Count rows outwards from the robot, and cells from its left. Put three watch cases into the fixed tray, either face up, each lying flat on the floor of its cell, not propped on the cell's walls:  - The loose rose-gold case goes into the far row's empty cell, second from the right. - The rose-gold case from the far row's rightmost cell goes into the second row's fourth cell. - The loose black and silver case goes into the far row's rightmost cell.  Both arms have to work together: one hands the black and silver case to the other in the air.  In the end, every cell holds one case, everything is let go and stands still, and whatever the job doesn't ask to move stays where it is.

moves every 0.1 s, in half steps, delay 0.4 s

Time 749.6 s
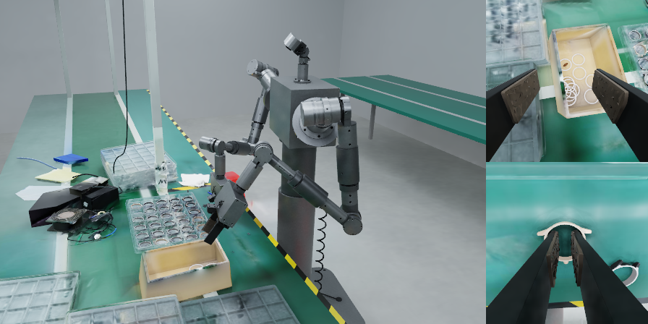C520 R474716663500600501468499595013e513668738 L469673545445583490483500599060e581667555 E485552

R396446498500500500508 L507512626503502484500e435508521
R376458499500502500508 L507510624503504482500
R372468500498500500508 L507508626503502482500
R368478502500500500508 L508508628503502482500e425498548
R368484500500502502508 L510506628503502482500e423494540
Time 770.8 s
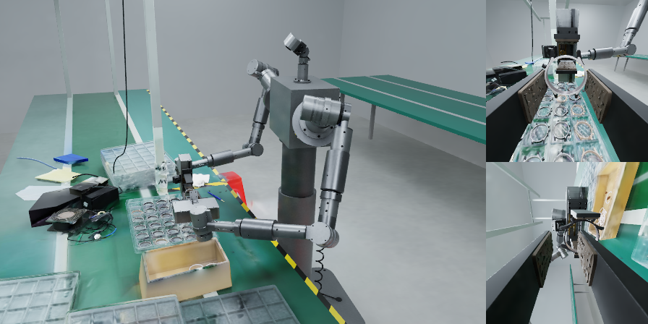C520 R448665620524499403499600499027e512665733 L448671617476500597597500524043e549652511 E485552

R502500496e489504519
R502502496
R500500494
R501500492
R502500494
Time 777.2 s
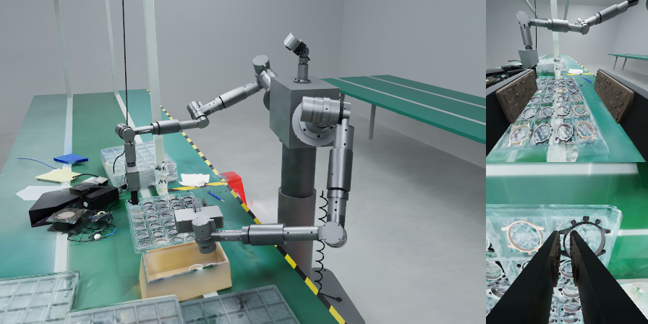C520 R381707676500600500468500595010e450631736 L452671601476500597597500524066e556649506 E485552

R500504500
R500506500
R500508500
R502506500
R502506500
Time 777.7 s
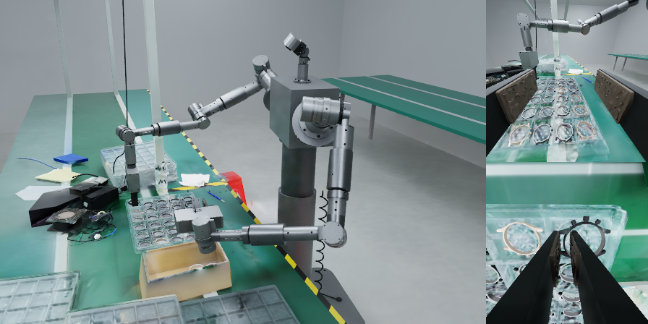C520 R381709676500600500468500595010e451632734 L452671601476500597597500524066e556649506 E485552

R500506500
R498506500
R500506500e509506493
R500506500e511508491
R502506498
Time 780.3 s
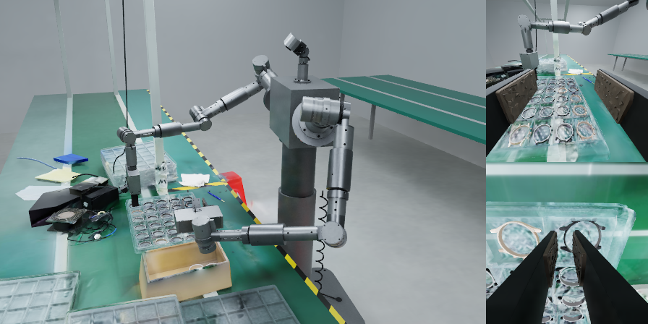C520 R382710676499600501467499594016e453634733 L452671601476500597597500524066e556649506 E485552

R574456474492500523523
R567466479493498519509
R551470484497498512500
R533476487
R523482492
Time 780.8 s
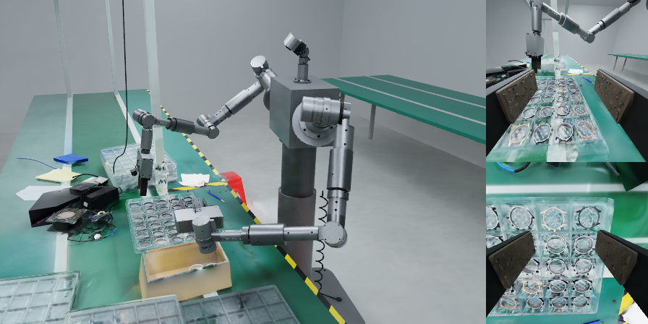C520 R393691671483598494467500595072e461645739 L452671601476500597597500524066e556649506 E485552

R512490495
R502496498
hold
hold
hold
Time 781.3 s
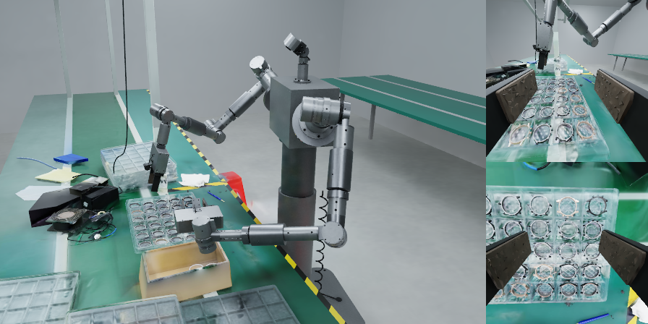C520 R404685667475597492466500594077e468651741 L452671601476500597597500524066e556649506 E485552

hold
hold
hold
hold
hold
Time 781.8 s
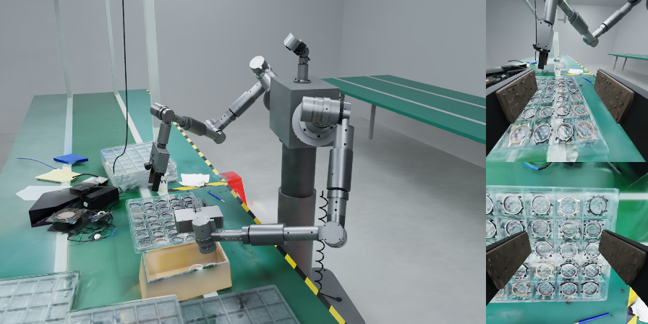C520 R404684667475597491466500594077e468651741 L452671601476500597597500524066e556649506 E485552

hold
hold
hold
hold
hold
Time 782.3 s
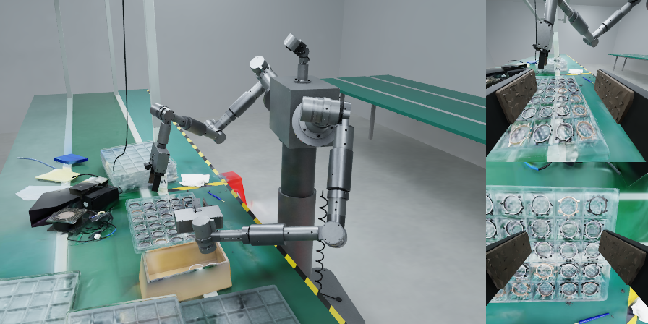C520 R404684667475597491466500594077e468651741 L452671601476500597597500524066e556649506 E485552

done
